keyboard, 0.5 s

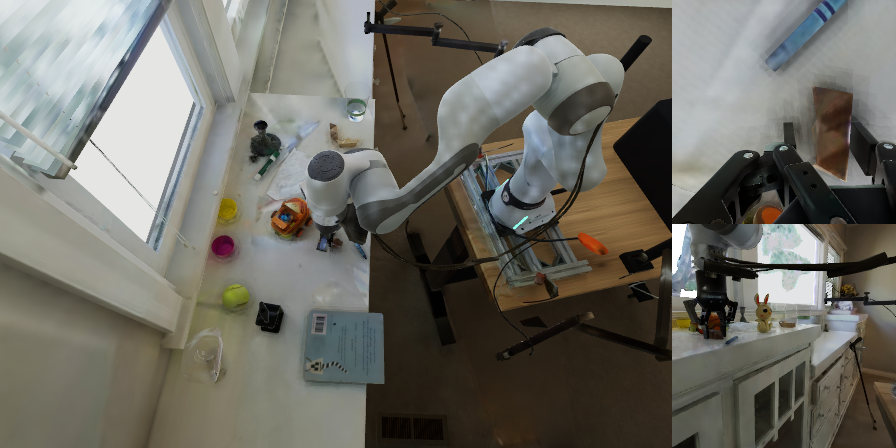R -18 903 410, 0 100 0, -25 0 -97, 45. Camera 914, 0 89 45, 100 0 0

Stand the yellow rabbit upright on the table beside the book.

> d20 r53 w20 i4 e9 j5 z3
